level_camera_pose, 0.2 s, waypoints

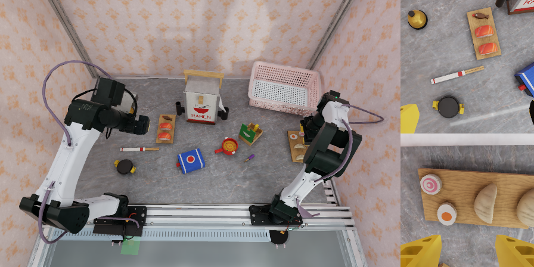R 461 843 482, 0 100 8, -1 8 -100, 47. L -239 653 424, 10 88 47, 98 0 -20, 93. Camera 939, 1 86 50, 100 -1 0
R615711370500600508499508400047 L440663356510588547598500480093

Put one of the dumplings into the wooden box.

R616712367500600500495500400047 L440663356510588546598500480093
